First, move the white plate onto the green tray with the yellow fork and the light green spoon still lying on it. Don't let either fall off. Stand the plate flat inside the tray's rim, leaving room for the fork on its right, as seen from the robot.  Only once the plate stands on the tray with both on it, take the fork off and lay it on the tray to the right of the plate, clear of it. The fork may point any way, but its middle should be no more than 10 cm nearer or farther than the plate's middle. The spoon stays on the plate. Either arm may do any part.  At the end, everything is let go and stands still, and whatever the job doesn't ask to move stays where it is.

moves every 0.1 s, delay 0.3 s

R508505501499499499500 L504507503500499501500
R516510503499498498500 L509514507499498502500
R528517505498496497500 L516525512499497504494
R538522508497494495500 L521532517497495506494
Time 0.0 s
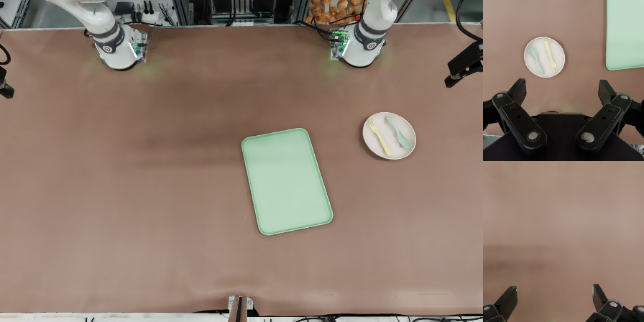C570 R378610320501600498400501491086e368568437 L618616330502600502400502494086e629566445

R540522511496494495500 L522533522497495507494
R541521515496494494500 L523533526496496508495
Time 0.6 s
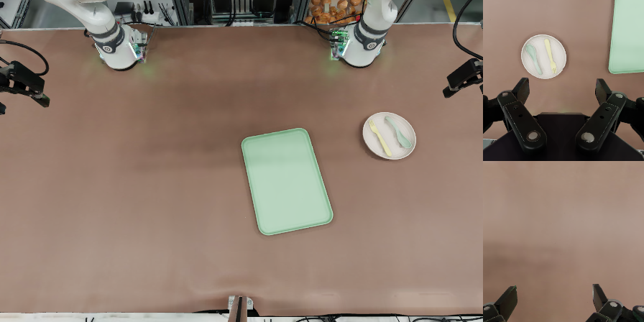C570 R391619319505600496401504483086e369567439 L626628333497600502401497487077e631566451

R533516516496496494500 L516527523496497507495
R538519515496495493500 L519531523495497507495
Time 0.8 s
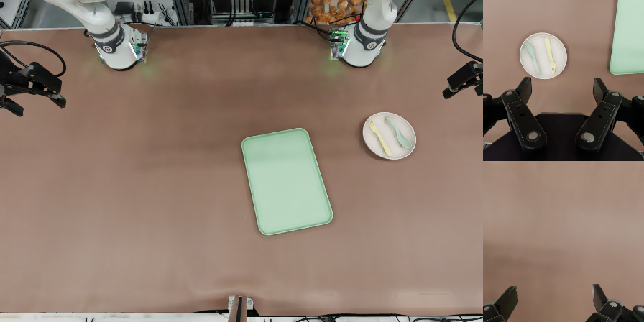C570 R397622320507600494402506481086e370567442 L629634336494600501401494485075e632566455

R530514514496495494500 L515524520495498506500
R531515514496495495500 L515525521495498507495
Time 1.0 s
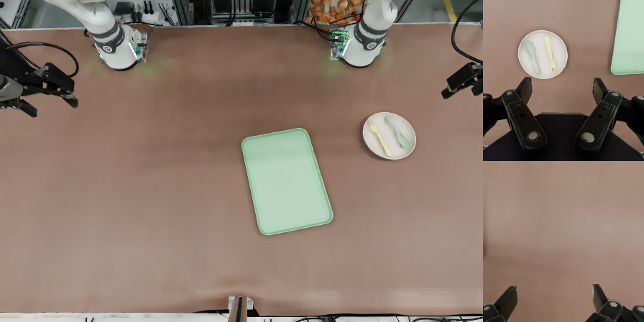C570 R401625322509599493403507479086e370566444 L632638338491600501402492483072e632566458

R533516515496495494500 L516526522495497507495
R538518515496494494500 L518530523495496508500
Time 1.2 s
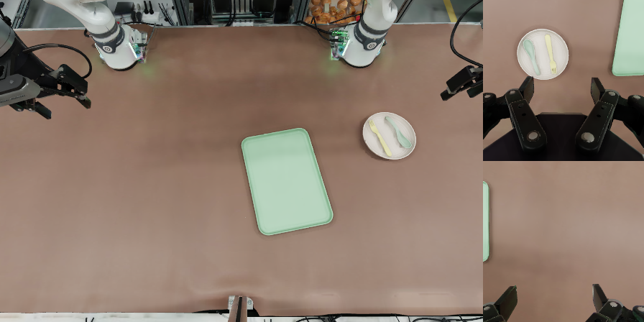C570 R407629322511599492403509476086e370566445 L635643340489599500402489481069e633566460

R529513514496495495500 L515523519496497506500
R530514514496495495500 L515524520495497506495
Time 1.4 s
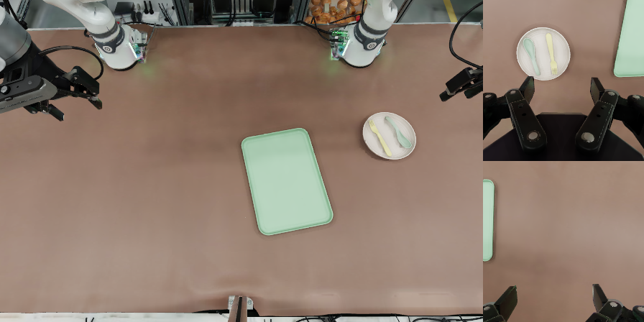C570 R411632323513599491404510474086e371566446 L638647343486599498403486480067e633566463

R532515514496495494500 L515525520495497506495
R537517515496494493500 L517529521494497507500
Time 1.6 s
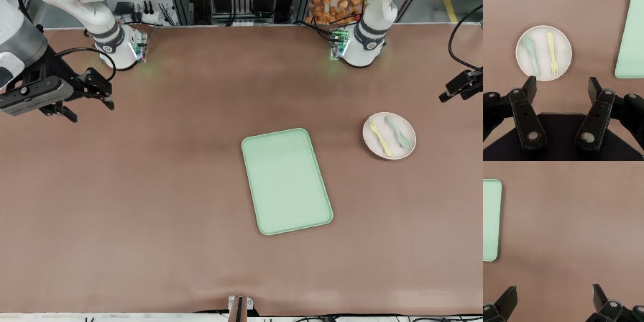C570 R415634324515598490405512472086e371566446 L640651344484599498404484478064e634566464

R528513514496495494500 L513522518495498506500
R529514514496495495500 L514523519495498507495
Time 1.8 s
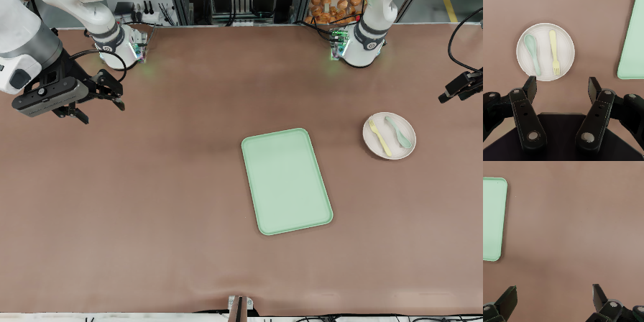C570 R420637325516598490406513469086e371566447 L643655347482598497405482476064e634567466

R531514513496495494500 L515524519495497507495
R537517514496494494500 L518528520494496507500
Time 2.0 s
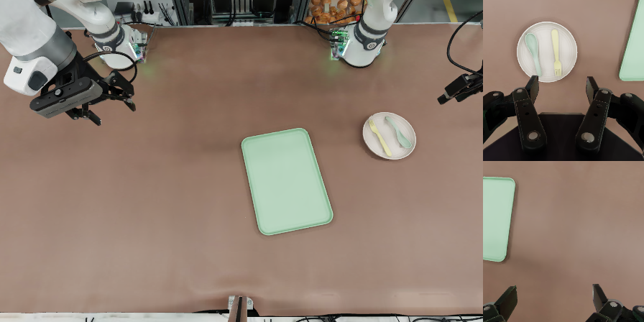C570 R427641326520597488407515466086e372566447 L646661349479598495406479474059e635567467

R529512512497495495500 L514521517495497506500
R530514511497495495500 L514523518495497506495
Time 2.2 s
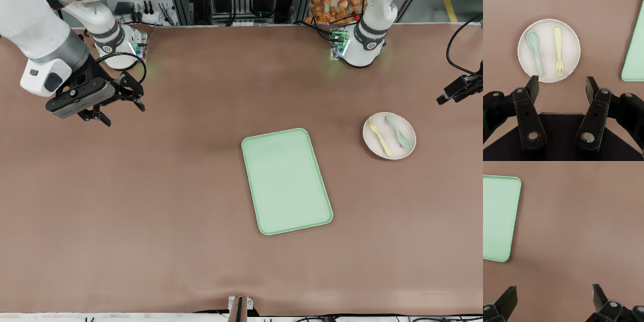C570 R430643327521597488408516464086e372566447 L648664351477597495407477473059e635567468

R533516509497495494500 L514524517495497506495
R538520508496494493500 L517528518494496507500
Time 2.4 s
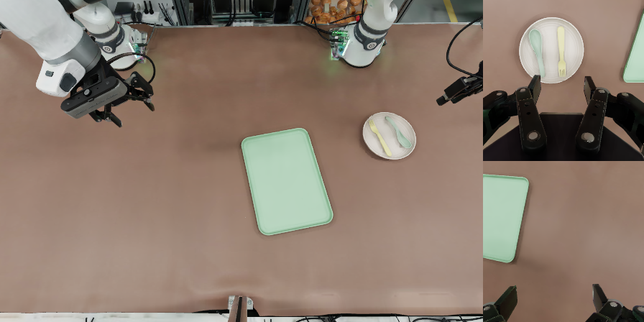C570 R436647329524596487410517461086e373566447 L652670354474596493408473470054e636567468

R531517506497495495500 L513522515495497506500
R532518505497495495500 L515525515495497506495
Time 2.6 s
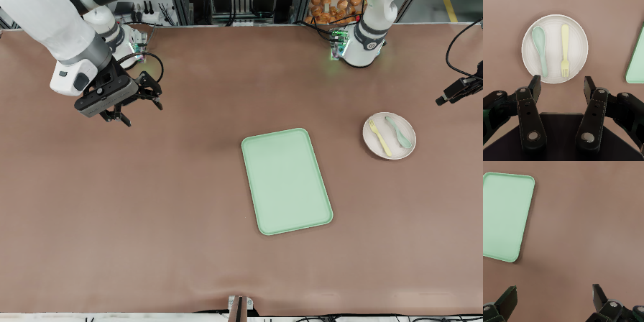C570 R439649330525596486411518459086e373566448 L654673356473596492409472469054e636567468

R533518504498495495500 L517527514495497506495
R536519504497494494500 L521533515495496506500
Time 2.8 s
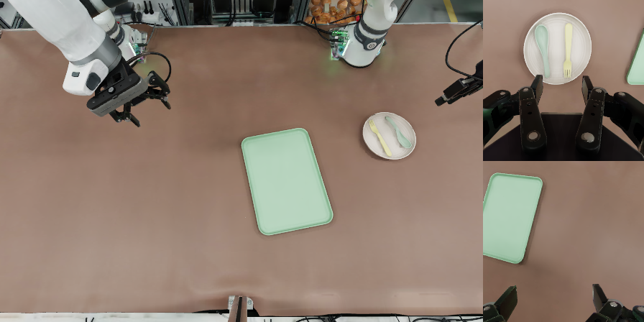C570 R445652332528595485413519455086e374566447 L657678359469595490411468467049e637567469

R528515502498496495500 L517527512497497504500
R523512502499497496500 L518530512497497504495
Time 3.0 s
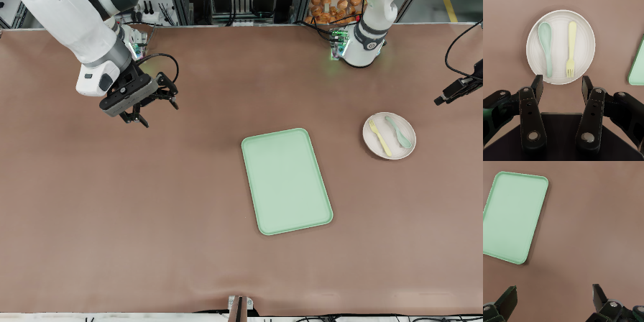C570 R448654333529594484413519454086e374566447 L659681361468594488412465466049e638567469

R519509501499497496500 L518532512497496505495
R519507501499497496500 L522537514497496506500
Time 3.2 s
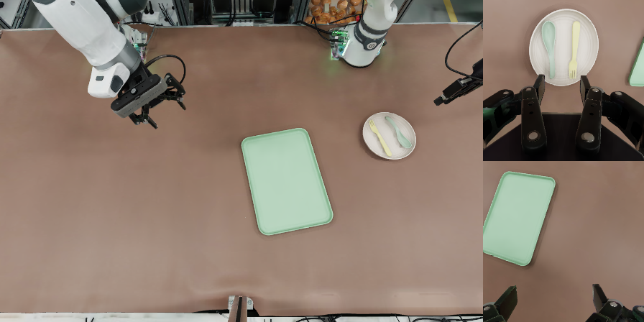C570 R454657334532593484415521451086e375567445 L662686364464592485415461465044e639567469

R515505500499498496500 L522543515497496506500
R511503500499499497500 L519547513497496505500
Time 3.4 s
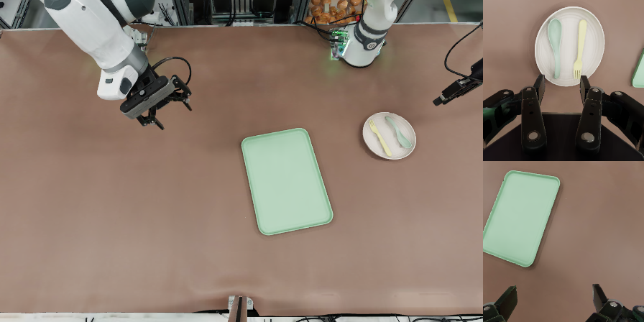C570 R457660334533593484416521449086e376567444 L664690366463591484416459464042e640567467

R507501499 L515546509498497504500
R505499499 L507546504499498502495
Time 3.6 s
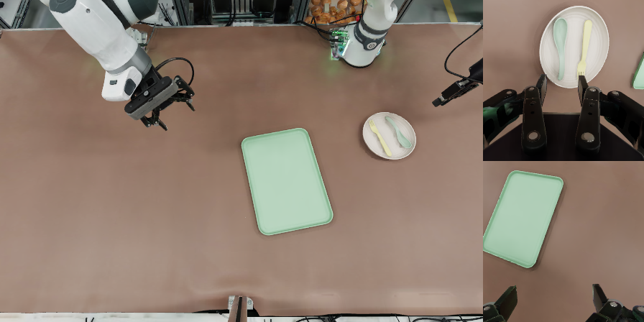C570 R459661334534593484417522448086e376567443 L667695368460590482419456462039e641567464

R504499500 L502543500500499501495
R504499500 L500538498500500500495
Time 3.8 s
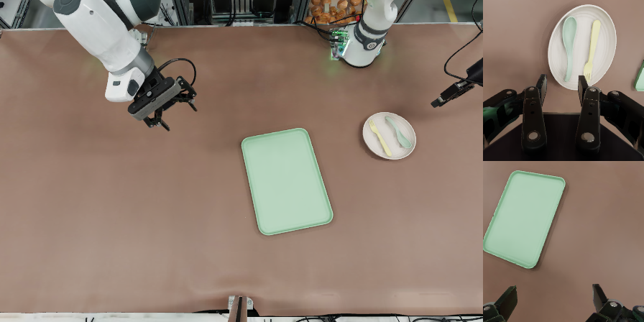C570 R460661334535592484418522448086e377567442 L670701370457588479422452461039e643567459

R504499500 L500532497
R504499500 L501525496
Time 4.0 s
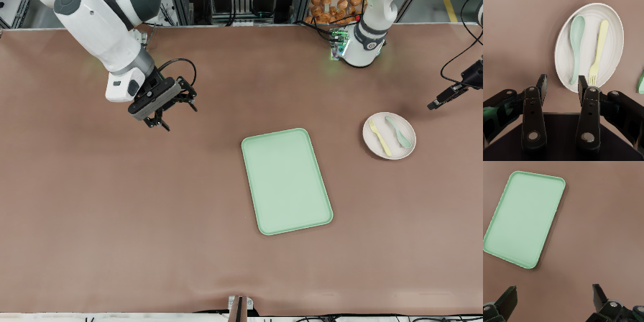C570 R460661334535592484418522448086e377567442 L670706371456587478423450460039e644567454

R504499500 L502519494
R504499500 L501514493
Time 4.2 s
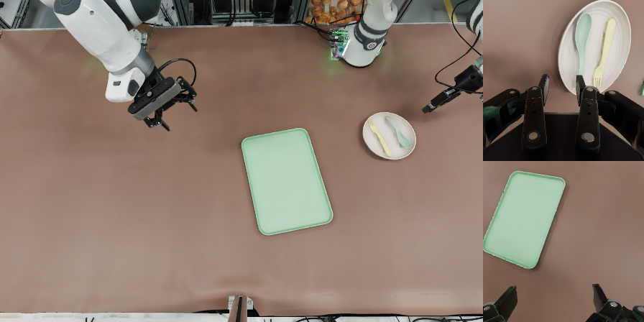C570 R460661334535592484418522448086e377567442 L669713372455586478424450459034e644568445

R503499500 L501512493
L500511493
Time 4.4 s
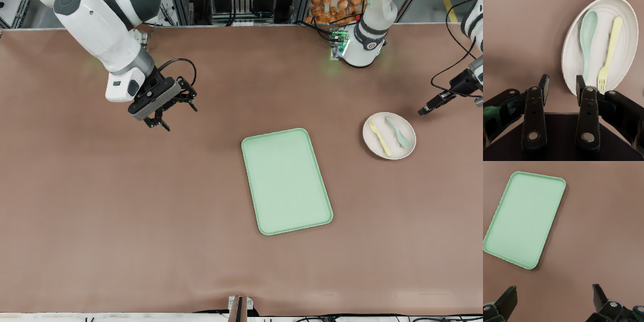C570 R460661334535592484418522448086e377567442 L668717372455586478424450459034e644568440

L500511494498500499500
L499511494
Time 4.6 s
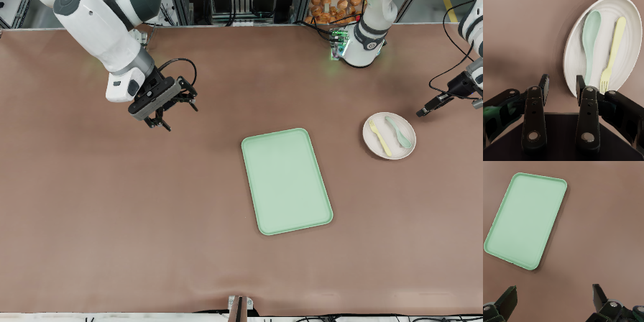C570 R461661334536592483418523448086e377567442 L668719371455586478424450459034e643569437

L500509495
L501507495
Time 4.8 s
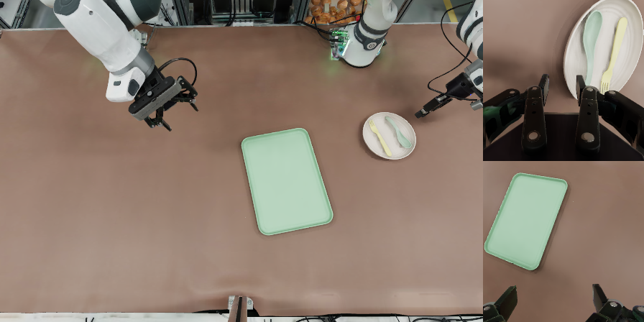C570 R461661334536592483418523448086e377567442 L668720371455586478424450459034e643569436

L502504495
L503502495
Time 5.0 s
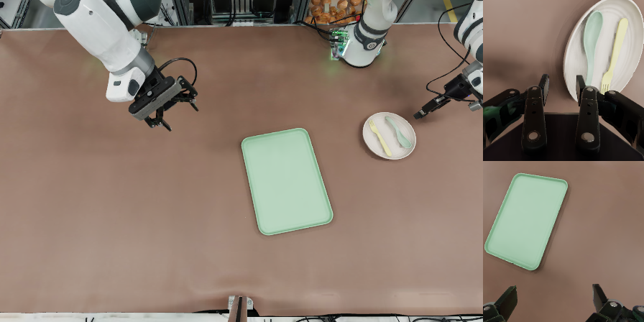C570 R461661334537592483418523448086e377567442 L667721370454586477425449458034e643570433

L503502495
L503502496
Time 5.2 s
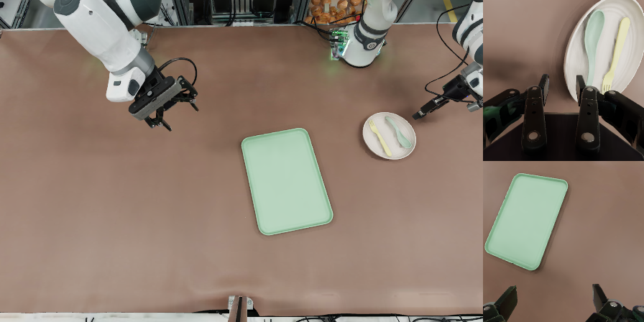C570 R461661334537592483418523448086e377567442 L667722370454586478425449458034e643570432

L503502496
L503502496
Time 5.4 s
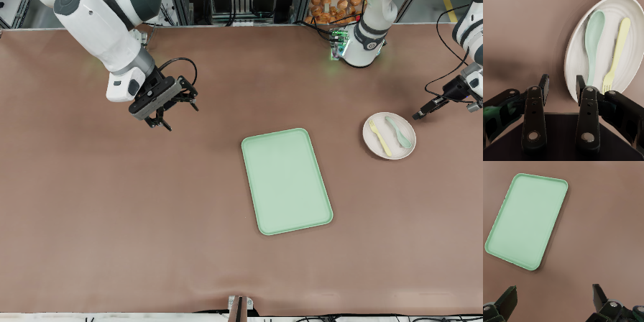C570 R461661334537592483418523448086e377567442 L667722370455586478425449458034e643570432

L503502496
L502502497
L501501498
hold
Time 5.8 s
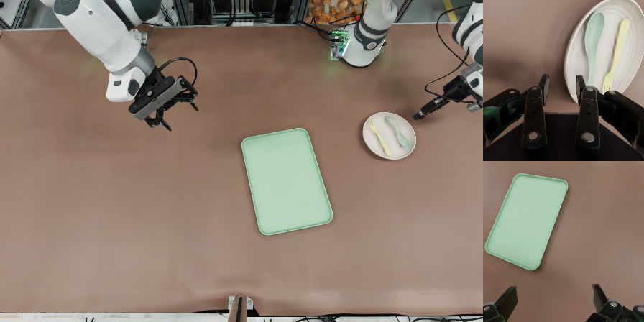C570 R461661334537592483418523448086e377567442 L667722370455586477424449459034e643570432

hold
hold
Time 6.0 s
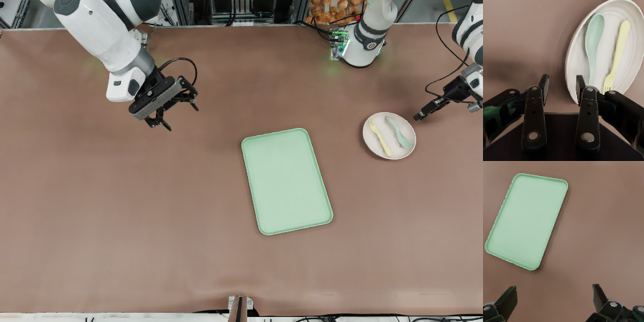C570 R461661334537592483418523448086e377567442 L667722369455586477424450459034e643570431

hold
L495502497
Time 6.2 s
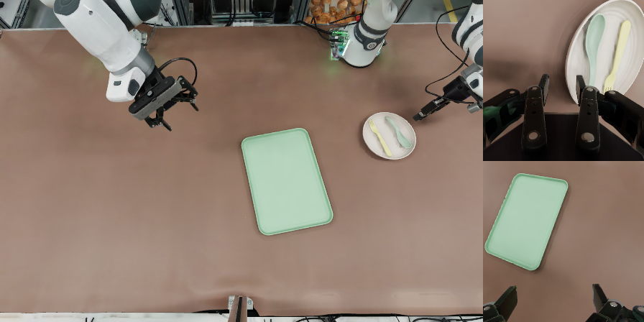C570 R461661334537592483418523448086e377567442 L667723369455586477424450459034e643571431

L491504493
L487510491
L486515491
L488519493501501500493
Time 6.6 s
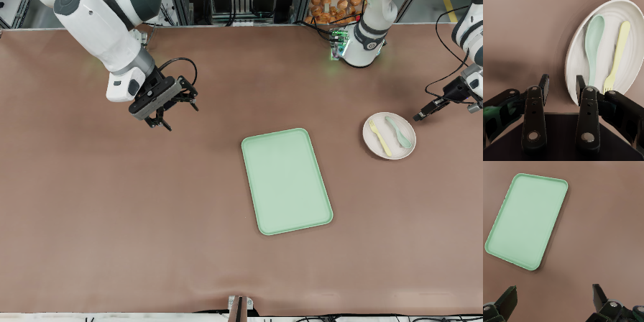C570 R461661334537592483418523448086e377567442 L667723369455586476424450459034e643571431

L491522494502501500493
L494521495501501499490
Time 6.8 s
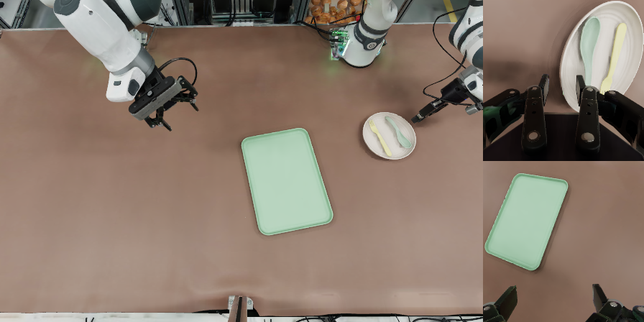C570 R461661334537592483418523448086e377567442 L665723367455586476424449460034e642571429

L495519495
L497513497
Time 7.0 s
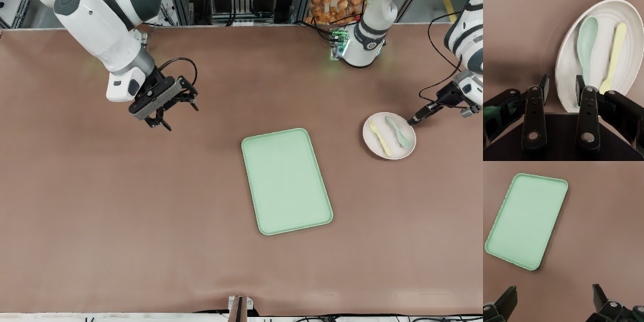C570 R461661334537592483418523448086e377567442 L663725366455586476424449460034e641572427

L499507498
L501502499
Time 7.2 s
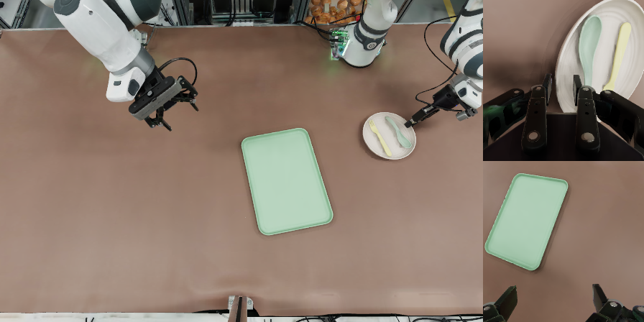C570 R461661334537592483418523448086e377567442 L661729365455586476424449460026e640573422

L501499499
L501498499500499501476
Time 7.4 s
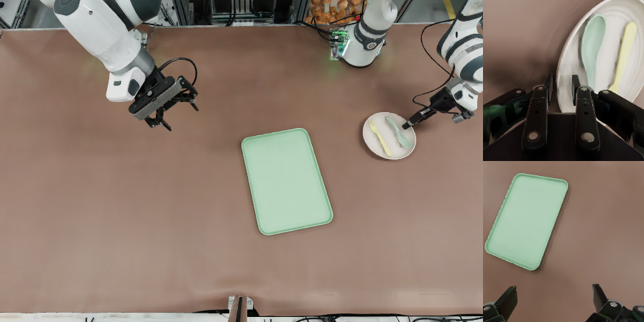C570 R461661334537592483418523448086e377567442 L660731365456587477423450460024e640575420

L501498500500499501476
L500498500500499501478
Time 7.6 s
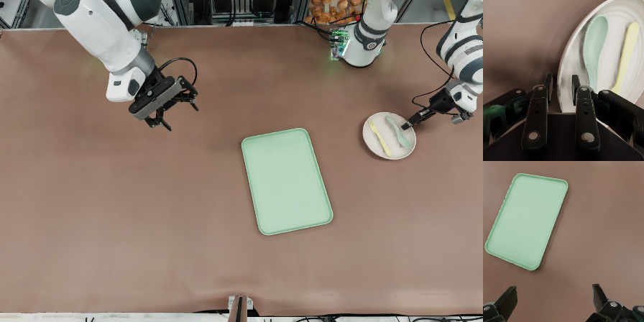C570 R461661334537592483418523448086e377567442 L661732364456587477423450460024e640575419

L500498500500499501494
L500498500500499501495
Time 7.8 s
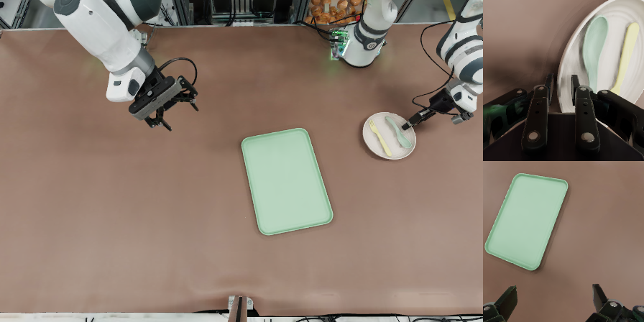C570 R461661334537592483418523448086e377567442 L661732364456587477423450460014e640575419

L500498500500499501495
L500498500500499501495
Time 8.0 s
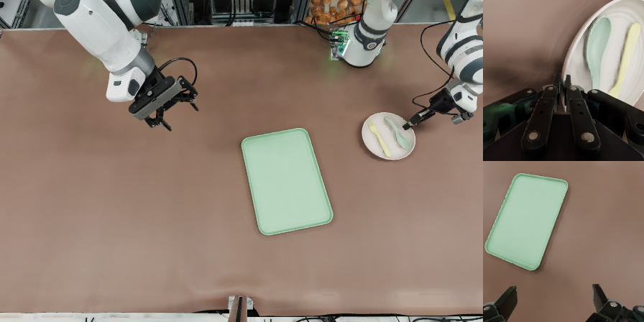C570 R461661334537592483418523448086e377567442 L661732364456587477423450460005e640575419

hold
hold
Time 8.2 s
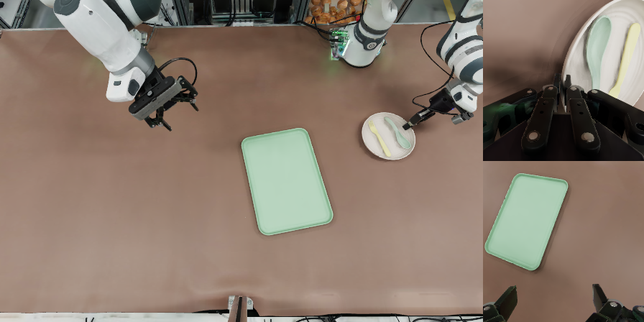C570 R461661334537592483418523448086e377567442 L661732364456587477423450460005e640575419

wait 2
L500492500
L500486500
L500476500
L499467501
L498464500
L495464501
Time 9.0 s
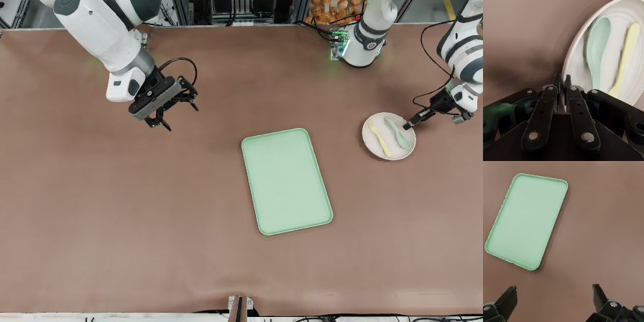C570 R461661334537592483418523448086e377567442 L661731364456587477424450459005e640575419

L492473503
L490482506
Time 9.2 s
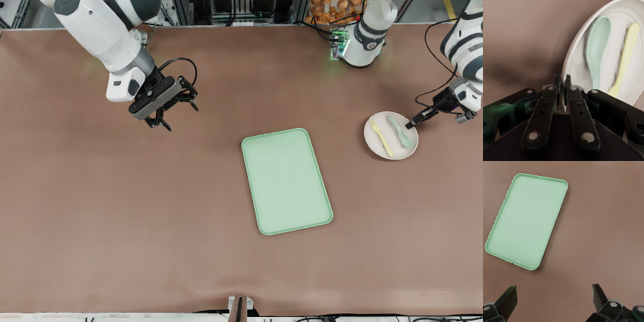C570 R461661334537592483418523448086e377567442 L662730364456587478424451458005e640574421

L490489507
L491493507
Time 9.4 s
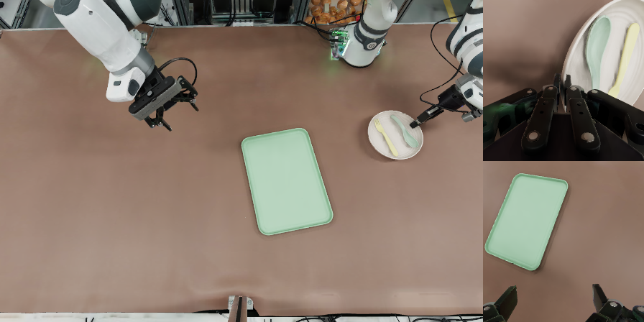C570 R461661334537592483418523448086e377567442 L663724363456587477424450458005e641572426

L492494507
L493494504
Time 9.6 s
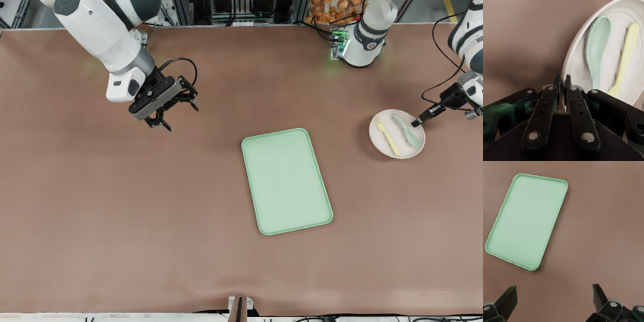C570 R461661334537592483418523448086e377567442 L663722363456586476424450458005e641571429

L496494502
L498495502
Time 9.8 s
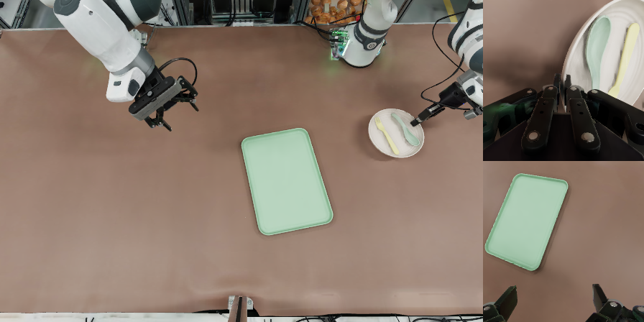C570 R461661334537592483418523448086e377567442 L662722363455586477424450459005e641571429

L500497501
L500497501
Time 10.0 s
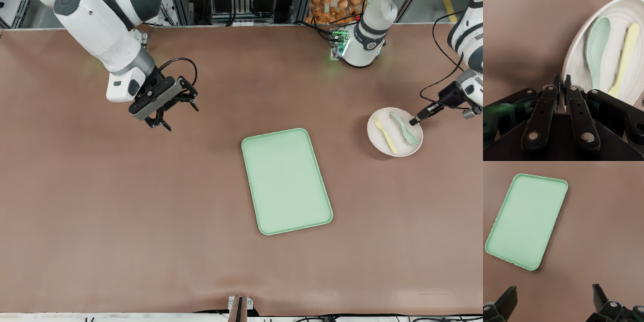C570 R461661334537592483418523448086e377567442 L661722364455586477424449459005e641570430

L500498501
L500498501
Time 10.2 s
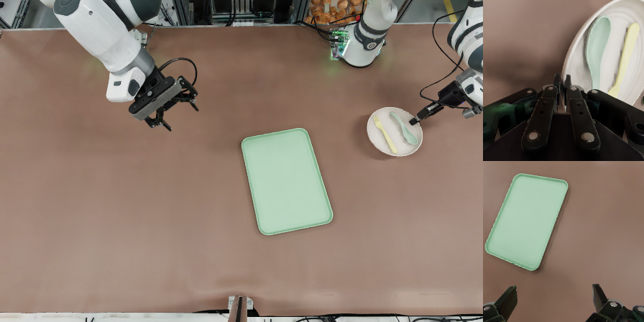C570 R461661334537592483418523448086e377567442 L661721364455586477424449459005e641570431

L500498501
L500498501
L500497501
L500497501
L499497500
hold
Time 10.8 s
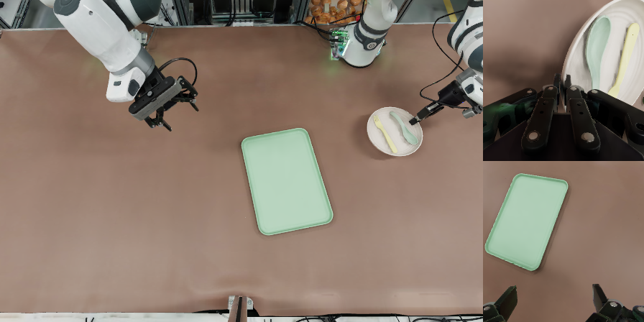C570 R461661334537592483418523448086e377567442 L661721364455586477424449459005e641570431

hold
hold
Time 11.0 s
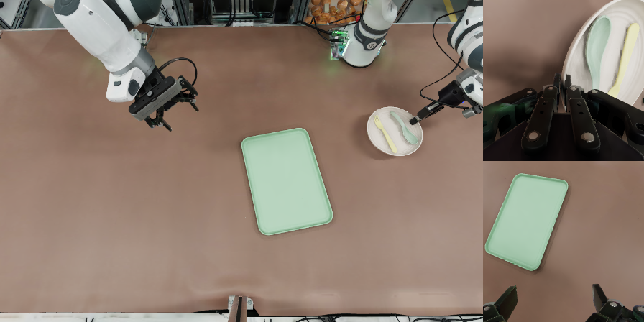C570 R461661334537592483418523448086e377567442 L661721364455586477424450459005e641570432

hold
L493499498
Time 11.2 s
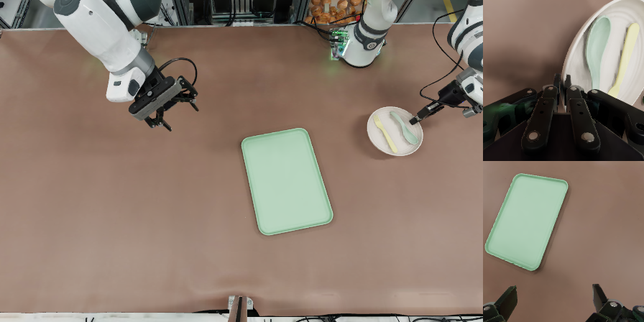C570 R461661334537592483418523448086e377567442 L661721364455586477424449459005e641570432

L485499495500498500495
L472499491500497500495
L461499486499495500495
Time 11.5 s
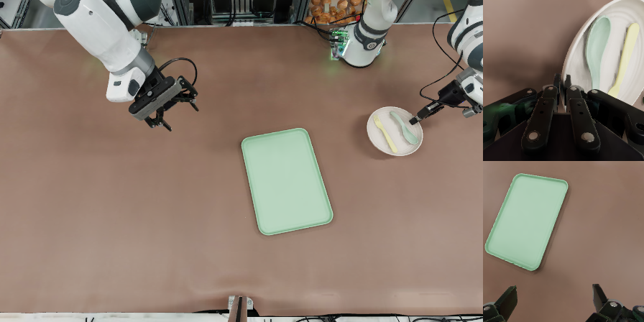C570 R461661334537592483418523448086e377567442 L661721364455586477424450459005e641570432

L465499486499495500495
L462499486499494500495
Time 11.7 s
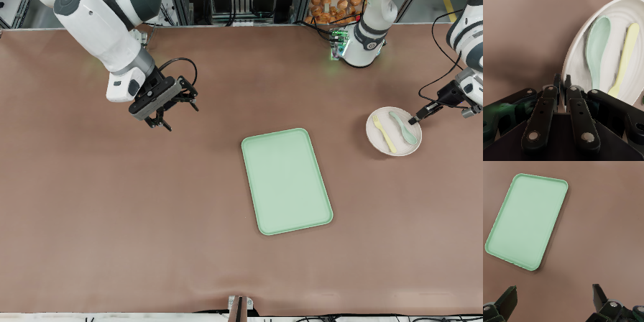C570 R461661334537592483418523448086e377567442 L659721364455587477424450459005e641570433

L461499485499494500495
L457499483498493501495
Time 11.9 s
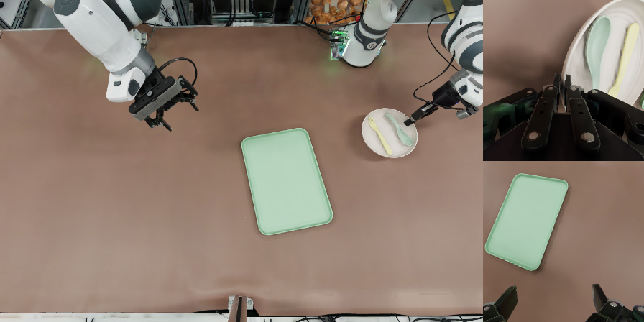C570 R461661334537592483418523448086e377567442 L654721362456587477424450457005e640569434

L452499482498493501495
L451500483499492501495
